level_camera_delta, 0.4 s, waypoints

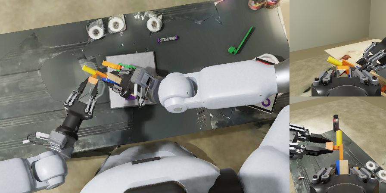R -117 1160 249, -68 67 30, 38 -1 92, 27. L -159 1121 231, 36 23 90, 93 0 -37, 30. Camera 1500, 0 99 16, 100 0 0

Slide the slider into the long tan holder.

R500499500500501500473 L507505498499501501470
